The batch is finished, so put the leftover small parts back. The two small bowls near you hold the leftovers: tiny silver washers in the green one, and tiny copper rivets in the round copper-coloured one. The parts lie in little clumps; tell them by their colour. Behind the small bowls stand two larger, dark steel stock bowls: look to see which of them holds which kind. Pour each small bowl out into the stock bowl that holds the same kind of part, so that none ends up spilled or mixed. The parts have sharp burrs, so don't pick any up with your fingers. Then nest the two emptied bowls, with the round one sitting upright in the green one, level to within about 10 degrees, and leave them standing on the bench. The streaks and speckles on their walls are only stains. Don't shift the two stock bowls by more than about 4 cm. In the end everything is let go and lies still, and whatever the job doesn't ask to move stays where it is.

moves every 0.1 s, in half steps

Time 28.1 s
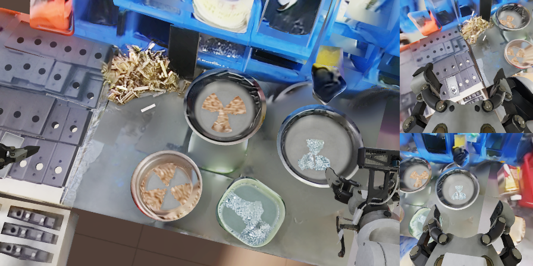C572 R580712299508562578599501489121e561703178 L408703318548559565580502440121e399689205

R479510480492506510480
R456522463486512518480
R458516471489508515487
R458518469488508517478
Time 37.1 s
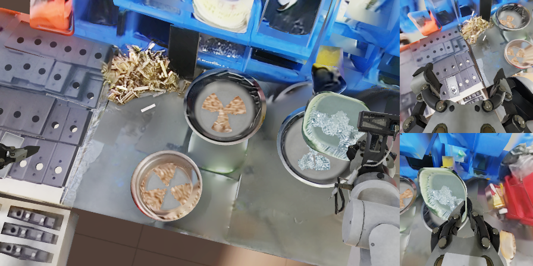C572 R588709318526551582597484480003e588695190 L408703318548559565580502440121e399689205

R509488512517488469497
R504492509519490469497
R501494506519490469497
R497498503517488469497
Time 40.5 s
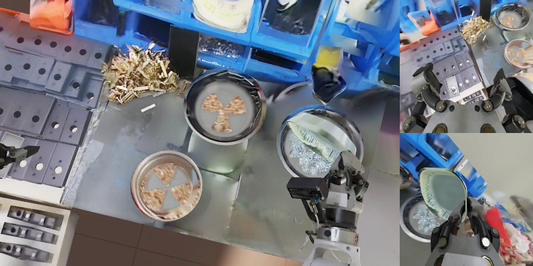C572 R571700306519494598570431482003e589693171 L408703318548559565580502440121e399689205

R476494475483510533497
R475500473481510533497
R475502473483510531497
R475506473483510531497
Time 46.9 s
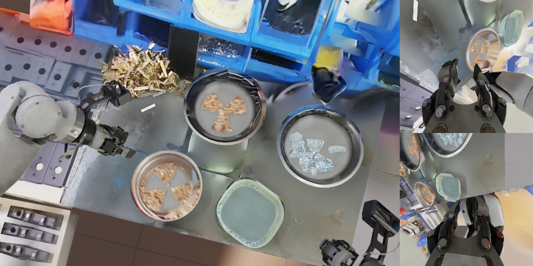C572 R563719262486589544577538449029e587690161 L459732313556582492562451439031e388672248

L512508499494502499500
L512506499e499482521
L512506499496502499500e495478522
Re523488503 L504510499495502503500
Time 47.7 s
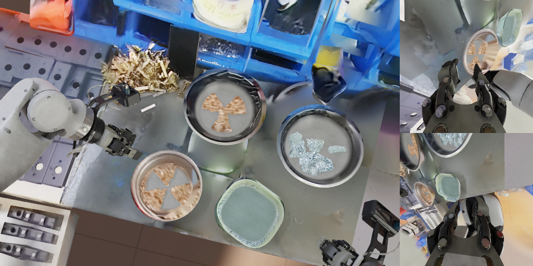C572 R563719262486589544577538449029e590688161 L463734313556581486561448441031e390670253

hold
hold
hold
hold
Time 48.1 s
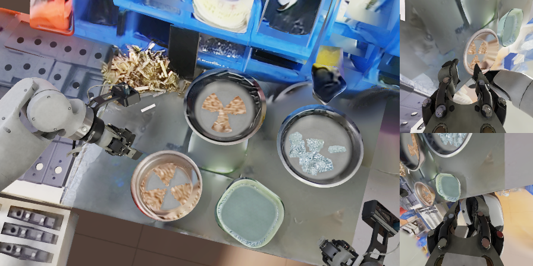C572 R563719262486589544577538449029e591688161 L463734313556582486561448441031e390670253

hold
L507522494
L514540489
L516542482
L513534485
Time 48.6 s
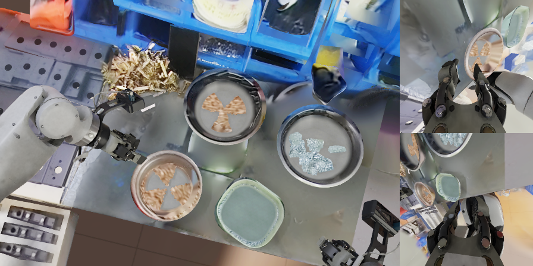C572 R563719262486589544577538449029e591688161 L465741311556582486561448441031e391672253

L512528489e500500500
L510524489e498498500
L504518493
L503512495
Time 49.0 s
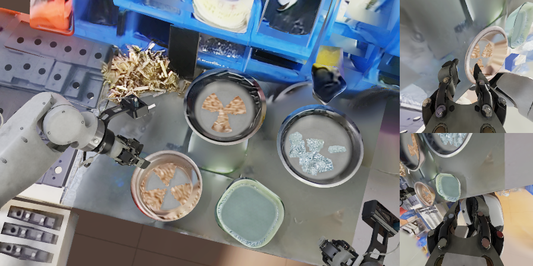C572 R563719262486589544577538449029e591688161 L466745310556582486562448441031e392672253

L505510495
L505512495
L505512495
L504512493
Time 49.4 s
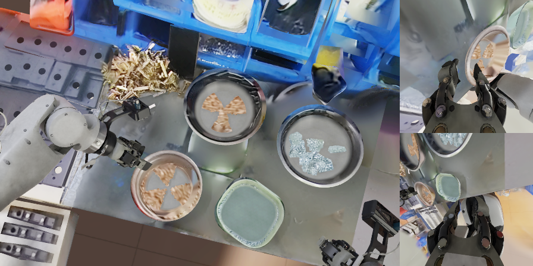C572 R563719262486589544577538449029e591688161 L467747309556582486561448441031e392673253

L504512493
L505510495
L503506497502500500470
L501502498502500500470
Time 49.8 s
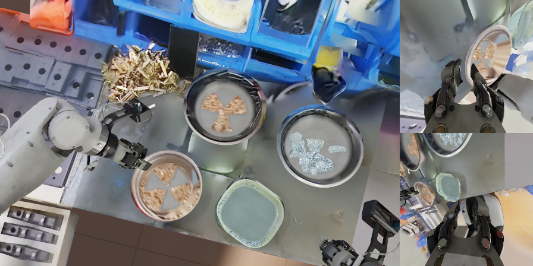C572 R563719262486589544577538449029e591688161 L468748309556582487561448440012e393674252

L501500496500500500483
L498502499498500500495
L498502499500500500495
L498502499500500500495
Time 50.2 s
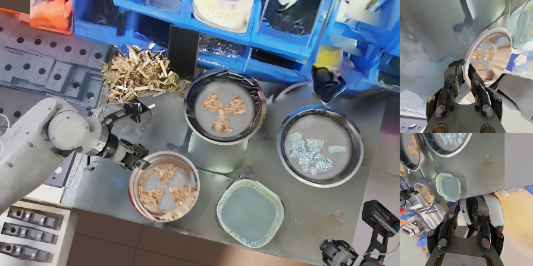C572 R563719262486589544577538449029e591688161 L468748308556581487561448440006e393673252

hold
hold
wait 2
L500486500
L500470500
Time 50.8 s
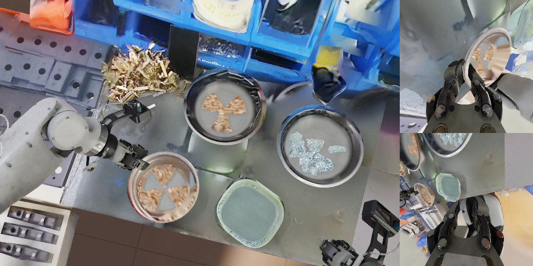C572 R563719262486589544577538449029e591688161 L467747308556582486562448441006e392673252

L502442501
L507420504
L508410506
L506408507
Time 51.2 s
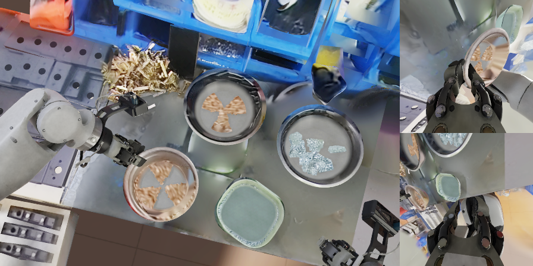C572 R563719262486589544577538449029e591688161 L467734307555582486562448442006e388669252

L506442507
L506476507
L505492503
L504492501
L506492501
L507492503
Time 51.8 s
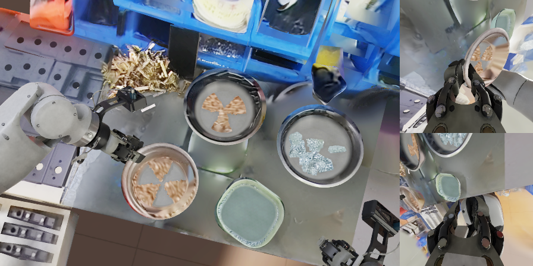C572 R563719262486589544577538449029e591688161 L467729308556582486562448441006e387667252

L505494503
L502496501
hold
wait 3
L518494525504500501496
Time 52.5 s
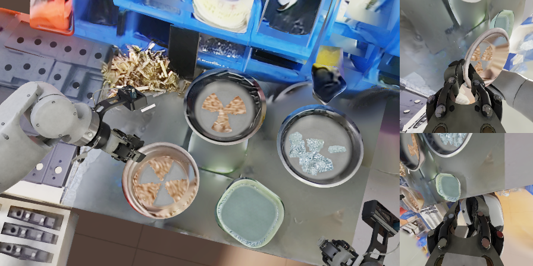C572 R563719262486589544577538449029e591688161 L468728309556582487562448440006e388667253

L536490547506502501496
L535488543506502499496
L533488546508502500496
L537488553513502501496e530490538
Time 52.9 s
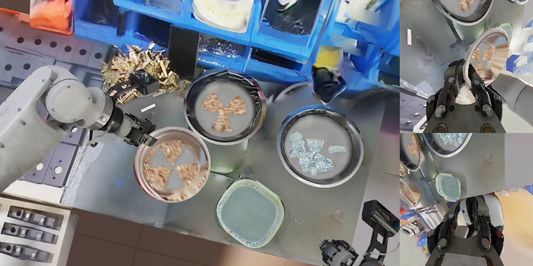C572 R563719262486589544577538449029e591688161 L475726318556582491561452437006e394669259

L544482557514504499495e534486541
L525490537508502500496
L526490539510502500496
L534488550514504499495
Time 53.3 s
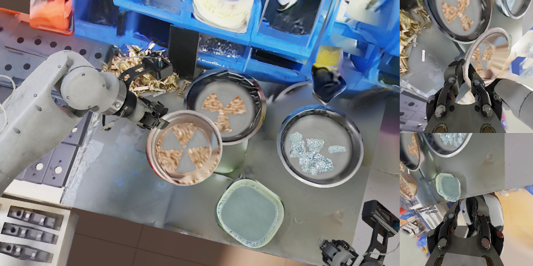C572 R563719262486589544577538449029e591688161 L481723328557582497559457432006e400667265

L544480557518504498496
L528486539512502499496
L527486537514502499495
L534486550520504499495
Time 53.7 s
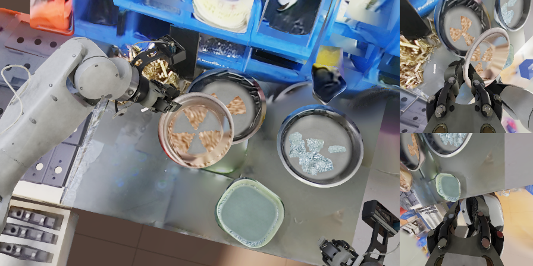C572 R563719262486589544577538449029e591688161 L488720337558582505557465426006e406667269

L544478555522506497496
L527486537512504499495
L527488537516504498496
L536484549526506498496
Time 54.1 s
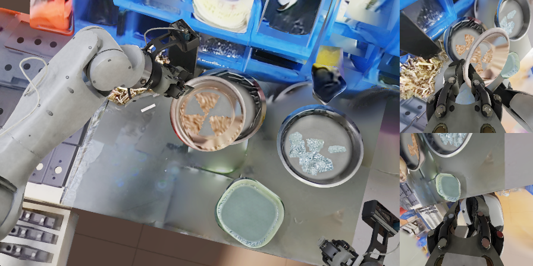C572 R563719262486589544577538449029e591688161 L495717347560579514553474419006e412666273

L534482541522504499496
L532482540526506498496
L533482544534508496496
L528484532536508498496
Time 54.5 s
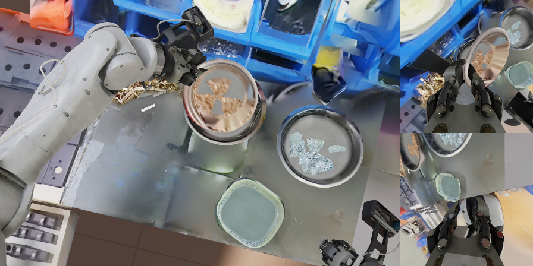C572 R563719262486589544577538449029e591688161 L502712356563573528549492413006e414666274

L522484522536508498496
L513488511536508498496
L506492509534508498496
L503494505534510498496
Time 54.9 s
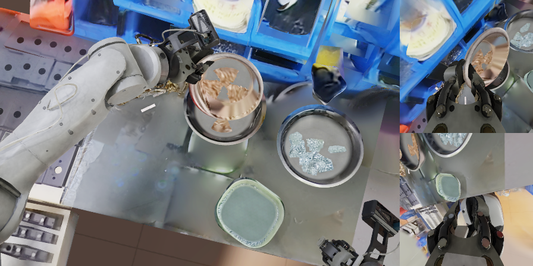C572 R563719262486589544577538449029e591688161 L505709359567561543543515411006e411667272

L504496507536508498496
L502500501536508498496
L505502495534510498496
L502500491534508496496
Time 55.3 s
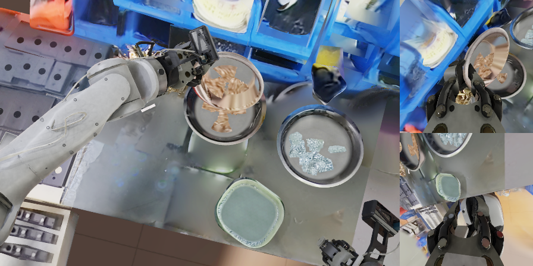C572 R563719262486589544577538449029e591688161 L507707360571546553539537416006e407669268

L502496491536508496496e486518477
L502496489534508498496
L502494491534508498496
L504494489536508498496
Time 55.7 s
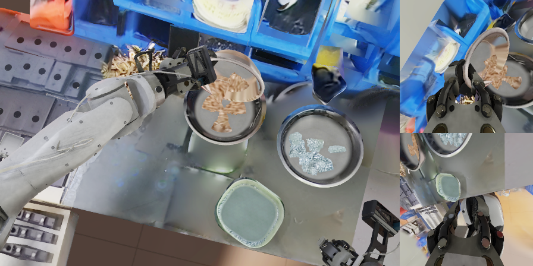C572 R563719262486589544577538449029e591688161 L508704358576528559535558427006e405672264

L503502487536508498496
L497506478533508499496
L494508475526506498496
L494510475520506499496
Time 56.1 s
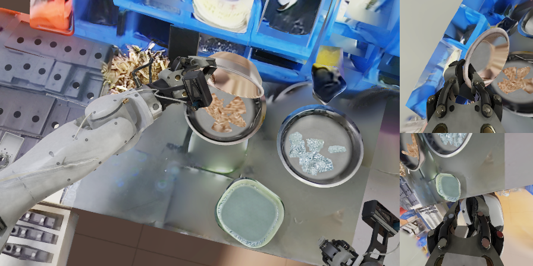C572 R563719262486589544577538449029e591688161 L508703354579512559534572440006e403674262

L497510486511504502496
L496508491509502502496
L495502489512502499496
L494508485512502499496
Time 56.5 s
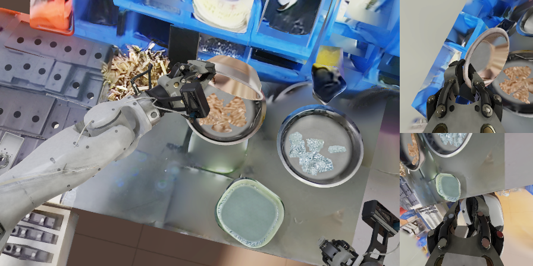C572 R563719262486589544577538449029e591688161 L507703352581507559533577445006e403674260

L495508487510502500496
L495508487511502502496
L495506489513502501496
L496506493506502501496
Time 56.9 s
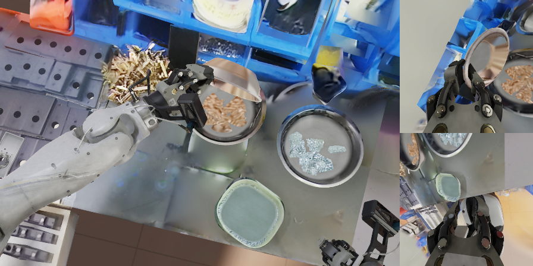C572 R563719262486589544577538449029e591688161 L507704349582502558533581451006e402675259

L497508497
L500504498
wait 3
L507494484486496503496
L514486470470494505496
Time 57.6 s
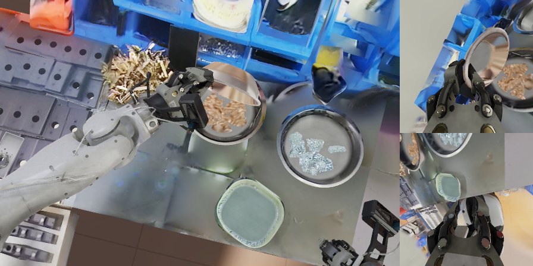C572 R563719262486589544577538449029e591688161 L507705347580509559532577445006e400675259

L518474461466494502496
L512474464466492502496
L512482462466492502496
L514484464466492502496
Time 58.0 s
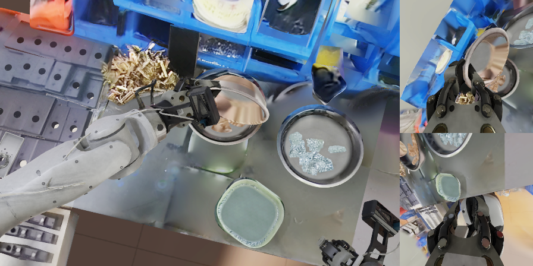C572 R563719262486589544577538449029e591688161 L510702340576527559535561428006e397673257

L514492462466494502496
L512494462466494502496
L509502461466492504496
L513502460466492504496e516516496
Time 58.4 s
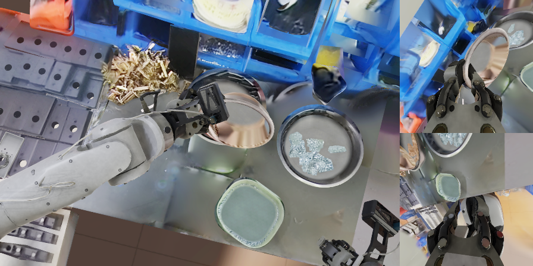C572 R563719262486589544577538449029e591688161 L511703332571545554538541417006e397673257

L517500457466492502496e520518497
L515500458465492500495
L514502456466494502495
L513504458466492502495
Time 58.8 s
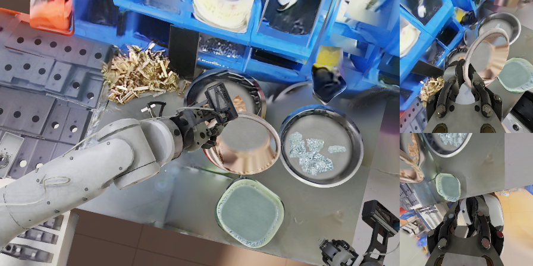C572 R563719262486589544577538449029e591688161 L513705323567560544543519411006e401676258

L515504458466492502495
L514508454466492502495
L514510454466492502495
L511512452466494502495
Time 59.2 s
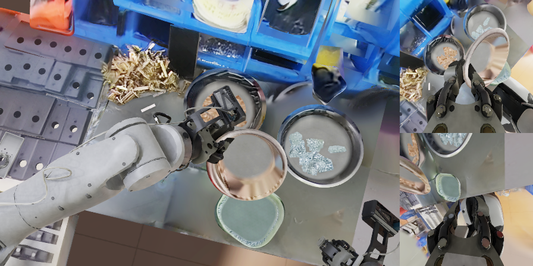C572 R563719262486589544577538449029e591688161 L515709313563572531548496412006e405678259

L511516452466494502495
L509522453464492504495e530520495
L511532450464492504495e529522491
L510538448464492502495
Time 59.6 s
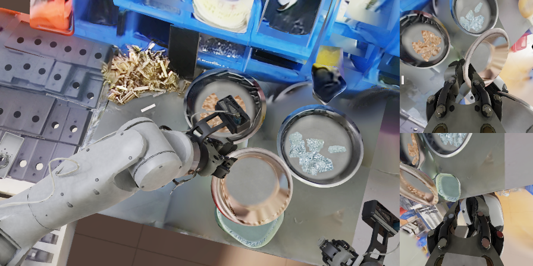C572 R563719262486589544577538449029e591688161 L517714302559579515554475419006e411681258

L507550453464492502495
L507558459466492504495
L502542475478494503495
L502546481478496501495
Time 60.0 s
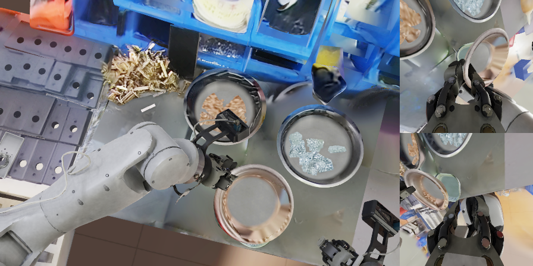C572 R563719262486589544577538449029e591688161 L518724295557582501558460429006e414684256

L500560484472494502495e511502502
L499556488478494503495e507500504
L499546494486498503495
L501540496486498501495
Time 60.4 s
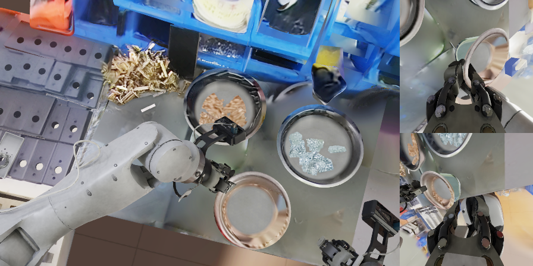C572 R563719262486589544577538449029e591688161 L517735293556583490561452437006e416685256

L501538496488498501495
L501530496492498500495
L501524496
L501520498
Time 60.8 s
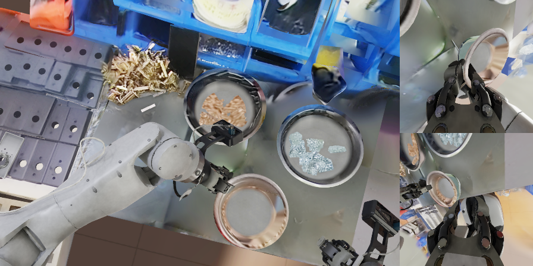C572 R563719262486589544577538449029e591688161 L517741293556582487562449441006e417686255

L501518498
L501514498
L501512498e499496506
L501512498e499496506
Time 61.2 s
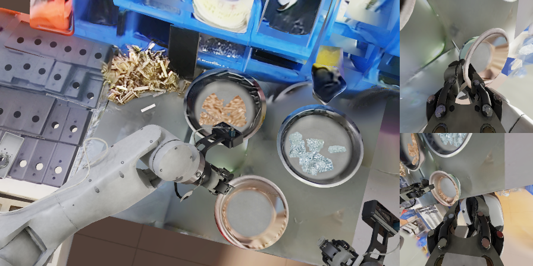C572 R563719262486589544577538449029e591688161 L517744293556582487562448441006e418686255

L498514499
L500512498
L500508498
L499506496
